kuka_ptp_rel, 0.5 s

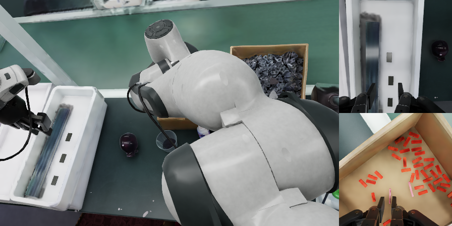R joints 20 47 9 -88 -9 135 -24, 625 20 28, 0 1 -100, 82 -57 0, 17. L joints 37 -14 -28 -144 -8 131 18, 436 376 219, 0 0 -100, -5 -100 0, 40. Camera 153 -195 866, 45 28 -85, 13 -96 -25

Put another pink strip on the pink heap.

R: PTP_REL {A1 0.13, A2 0.00, A3 -0.17, A4 -0.12, A5 0.08, A6 0.26, A7 0.06}
R: GRIP(17.3)
L: GRIP(39.8)
